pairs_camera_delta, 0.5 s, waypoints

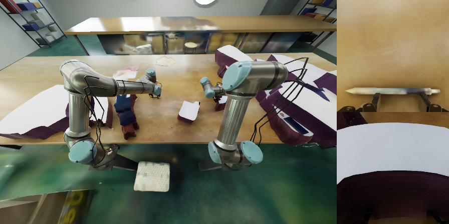R 521 -136 1007, 67 46 58, -6 82 -57, 74. L -143 -160 1040, 1 57 82, 97 19 -15, 58. Camera 777, -1 -57 -82

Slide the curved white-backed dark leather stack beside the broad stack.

R: position x=+41 y=+10 z=-7 rotation rx=+0.0 ry=-0.8 rz=-1.1 | L: position x=+9 y=-34 z=+23 grip=-1
